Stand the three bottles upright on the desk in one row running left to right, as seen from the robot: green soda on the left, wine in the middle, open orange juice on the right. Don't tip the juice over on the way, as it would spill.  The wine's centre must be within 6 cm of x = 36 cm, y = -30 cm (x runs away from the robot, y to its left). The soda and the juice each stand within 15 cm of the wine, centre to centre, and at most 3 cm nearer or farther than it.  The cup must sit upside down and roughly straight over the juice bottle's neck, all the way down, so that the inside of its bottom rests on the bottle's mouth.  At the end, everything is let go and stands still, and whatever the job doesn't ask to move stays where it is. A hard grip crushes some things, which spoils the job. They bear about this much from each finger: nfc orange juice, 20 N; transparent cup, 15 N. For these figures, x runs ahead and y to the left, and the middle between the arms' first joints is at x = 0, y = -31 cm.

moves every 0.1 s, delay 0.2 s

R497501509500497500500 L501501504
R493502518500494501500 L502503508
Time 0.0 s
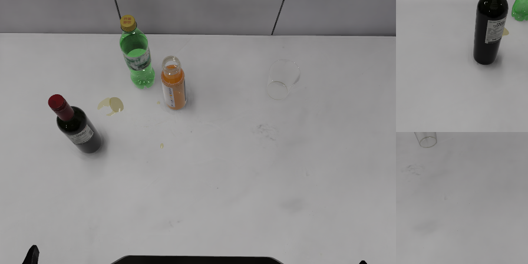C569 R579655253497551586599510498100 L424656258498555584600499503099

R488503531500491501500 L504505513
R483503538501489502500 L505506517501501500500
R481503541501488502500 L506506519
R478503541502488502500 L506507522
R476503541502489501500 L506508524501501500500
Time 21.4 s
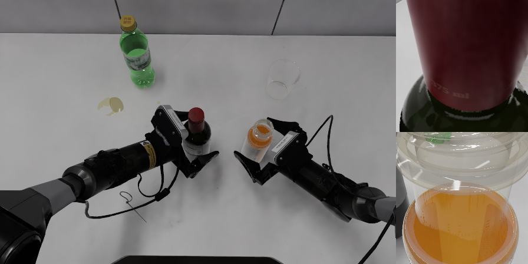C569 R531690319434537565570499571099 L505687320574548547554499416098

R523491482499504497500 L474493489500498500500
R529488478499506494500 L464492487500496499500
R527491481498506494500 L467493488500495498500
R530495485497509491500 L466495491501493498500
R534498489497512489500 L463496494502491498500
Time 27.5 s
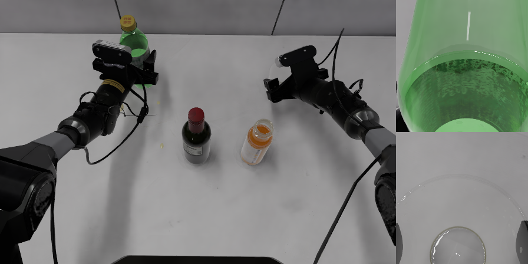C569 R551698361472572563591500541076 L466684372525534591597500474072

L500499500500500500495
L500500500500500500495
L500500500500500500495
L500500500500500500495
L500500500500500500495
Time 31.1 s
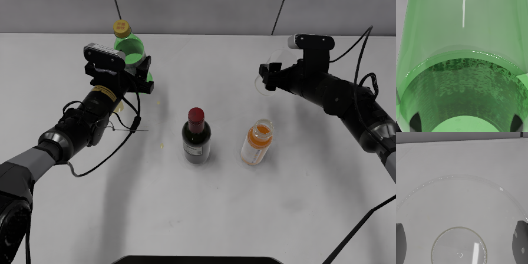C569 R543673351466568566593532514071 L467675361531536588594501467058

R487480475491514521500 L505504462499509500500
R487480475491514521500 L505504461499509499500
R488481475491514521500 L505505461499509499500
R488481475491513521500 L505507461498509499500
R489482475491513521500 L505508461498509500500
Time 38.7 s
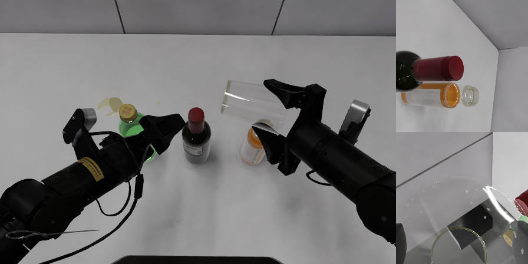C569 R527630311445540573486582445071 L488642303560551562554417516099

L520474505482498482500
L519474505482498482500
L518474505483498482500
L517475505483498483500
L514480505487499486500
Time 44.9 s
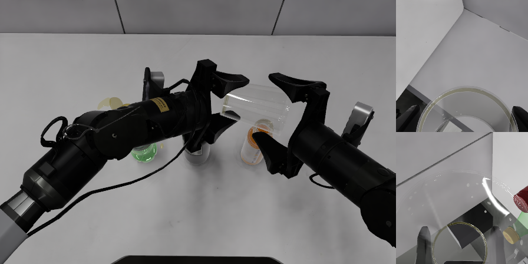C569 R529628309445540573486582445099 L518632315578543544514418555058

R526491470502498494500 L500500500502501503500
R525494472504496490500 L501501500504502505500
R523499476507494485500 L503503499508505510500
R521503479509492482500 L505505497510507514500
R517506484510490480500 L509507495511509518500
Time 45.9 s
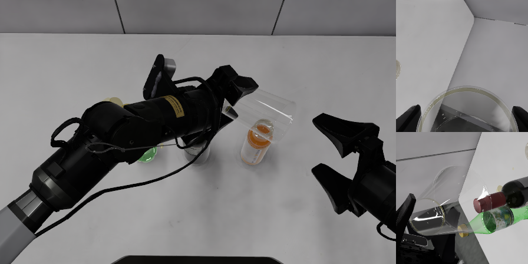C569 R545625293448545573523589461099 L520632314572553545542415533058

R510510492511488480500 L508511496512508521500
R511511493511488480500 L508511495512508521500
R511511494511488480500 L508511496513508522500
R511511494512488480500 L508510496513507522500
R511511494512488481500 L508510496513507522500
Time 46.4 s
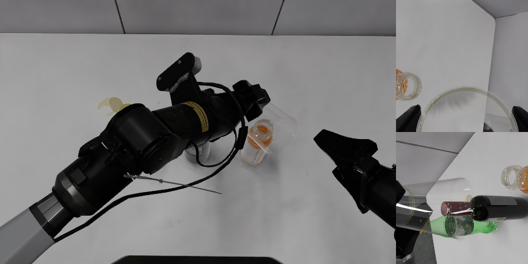C569 R551629291449548571552583481099 L523634313561562548566426511058

R511511494512488481500 L508510495513507522500
R510511494511487481500 L508510496513506522500
R510510494511487480500 L507509496514506522500
R510510495511487480500 L507509496514507522500
R510511495511487481500 L507508496514507522500
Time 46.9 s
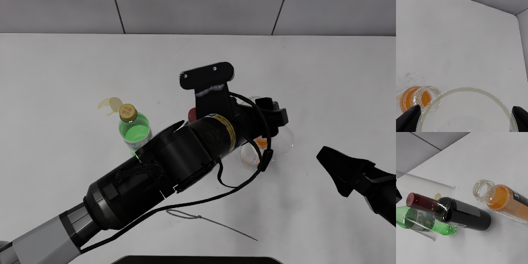C569 R556634290451551571574567503099 L526636311549568555584447491058

R510511495511487481500 L508508496514507522500
R509511495511487481500 L508507496515506522500
R509511494512487481500 L508507496515506522500
R509511495512487481500 L508506496514506521500
R509510495511487482500 L506505497511504517500
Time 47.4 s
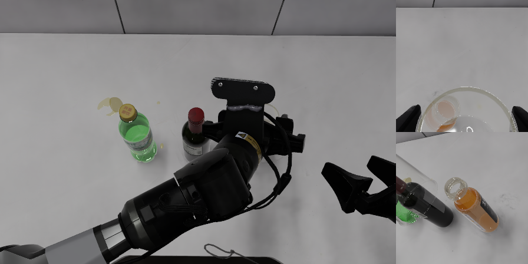C569 R561639289453554570587543525099 L529638309536567564593476473058

R508509495510488483500 L504505498508503513500
R505507495508491487500 L502504499506501509500
R503506496506492490500 L501503499504500506500
R503505496506493491500 L500503499502500504500
R504505496506493491500 L500503499
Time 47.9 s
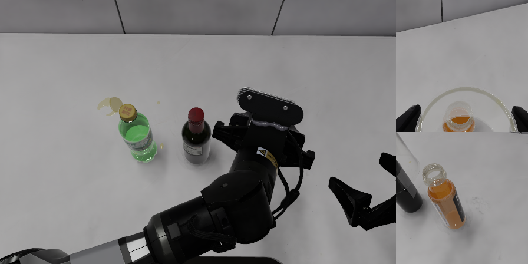C569 R565643288455555571589519542099 L531639308529565570594495466058

R502504496505494493500 L500503499
R501504496504494494500 L500503499
R501504496504494494500 L501503499
R500502497503496496500 L501502499
R498501497501497498500
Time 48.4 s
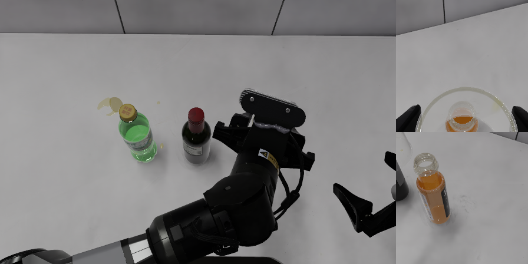C569 R568645288457555571586503550099 L531639308527564571594498465058

R497500497
R497500497
R497500497
R497500498
R498500498
R498500498
R499500499
hold
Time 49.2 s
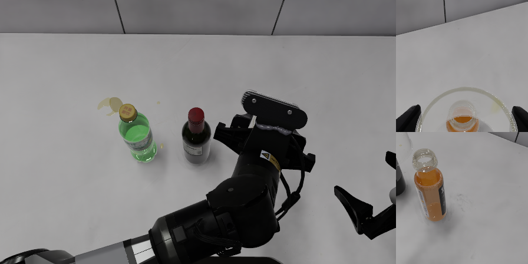C569 R568645288456555571585499553099 L531639308527564572594499465058

hold
hold
L503501509
L505502518
L507508529
L508515537
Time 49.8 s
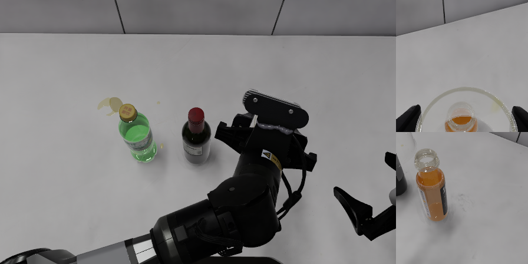C569 R568645287456555571585499553099 L532639309527564572594499465058

L507513529
L507522519
L505529512
L505539507
L503546506
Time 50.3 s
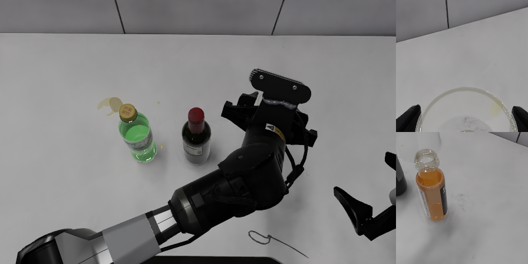C569 R568645287456555571585499553099 L534645319526565572594501466058

L501540505
L501535504
L500530504
L500526504
L499524504
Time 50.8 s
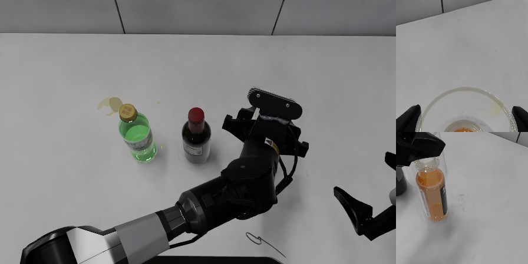C569 R568645287456555571585499553099 L535660320526565571594501465058

L499520503
L498516503
L498514503
L498512503
L498512503
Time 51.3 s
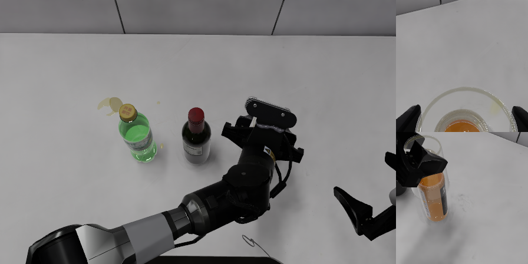C569 R568645287456555571585499553099 L535669320527564572594500465058

L498512503
L498513503
L497510503
L497507502
L497504502
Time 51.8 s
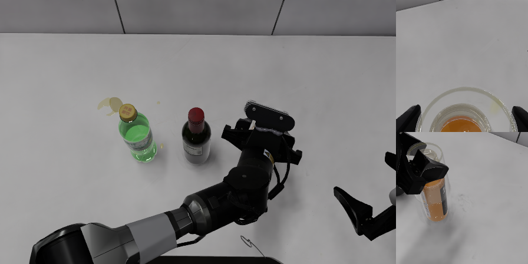C569 R568645287456555571585499553099 L536672320527564572594500465058

L497504502
L497503502
L498504502
L498503502
L498502501
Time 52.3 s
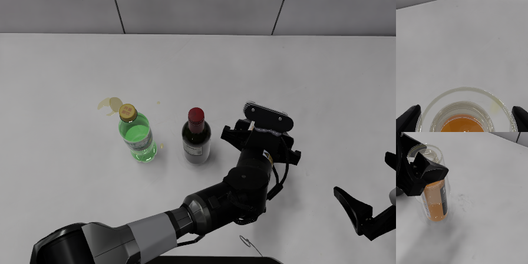C569 R568645287456555571585499553099 L535673320527564572594500465058

L498502501
L499502500
hold
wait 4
L499501500500500500528
L499501500500500500528
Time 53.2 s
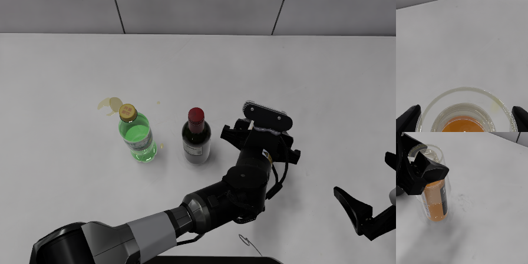C569 R568645287456555571585499553099 L535673321527564572594499465058

L500499500500500500516
L502496501
L503495500
L503496500
L502496500
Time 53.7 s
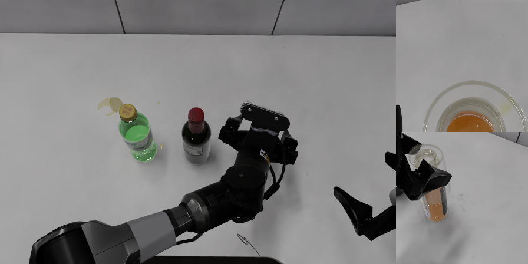C569 R568645287456555571585499553099 L534674321526565571594500466085

L501488498
L500480495
L494462492
L488447489
L474440490501502500500
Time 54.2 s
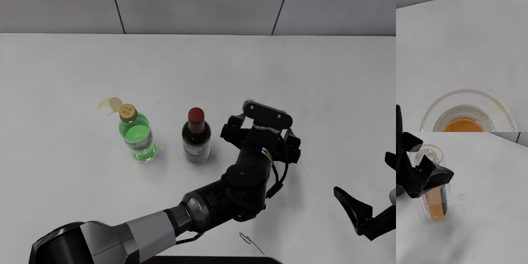C569 R568645287456555571585499553099 L535671321527565571594499465085

L463441492500504500500
L457455494500505501500
L455470495499504501500
L456479495499504502500
L470487496500504501500
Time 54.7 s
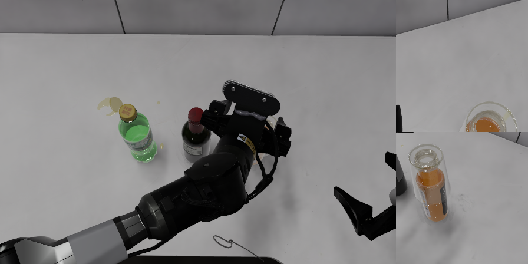C569 R568645287456555571585499553099 L524649318530564570592499461085

L472487493500504500500
L469487491501504499500
L462485489501504499500
L471488492501503499500
L471488491501503499500
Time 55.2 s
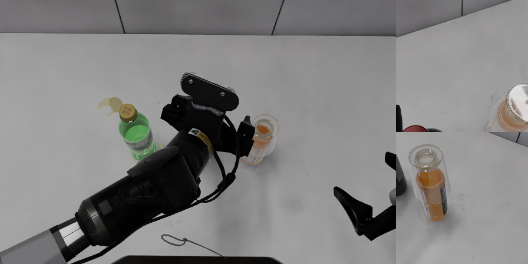C569 R568645287456555571585499553099 L510643315533565568591499458085

L468489489501504499500
L462488486502504499500
L472490490502503499500
L472491489502503499500
L469491487502503499500
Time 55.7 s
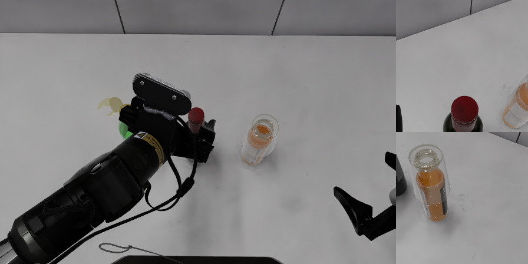C569 R568645287456555571585499553099 L496638312536564568589498455085

L463490483503504498500
L472491488503502498500
L475492488503502499500
L477493488503502499500
L476494488503502499500
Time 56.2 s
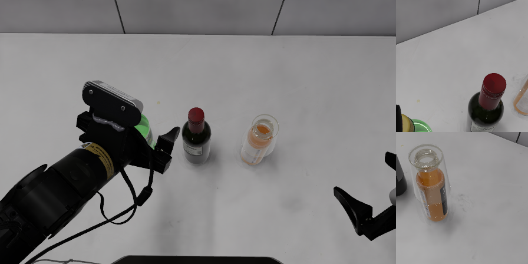C569 R568645287456555571585499553099 L484635307538562568588498452085

L479495489503501499500
L483496491
L489497494
L491497495
L492499495
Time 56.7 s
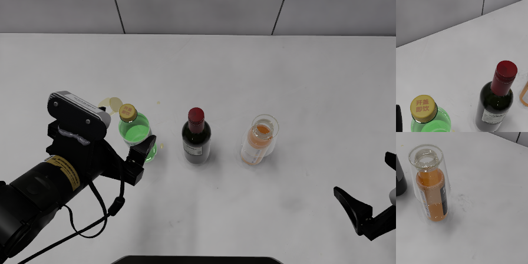C569 R568645287456555571585499553099 L475632303540560569587499451085

L491499494501501500500
L491500494
L491500494
L491501494501500500500
L493502495
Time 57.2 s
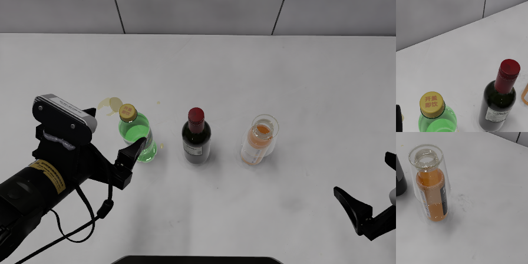C569 R568645287456555571585499553099 L471630302541558570587500450085

L496502496
L498501498
L498501498
L499501498
L499502498
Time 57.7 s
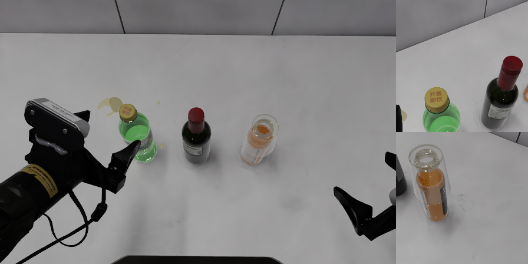C569 R568645287456555571585499553099 L470630301541558571587500450085

L499501499
hold
hold
hold
hold
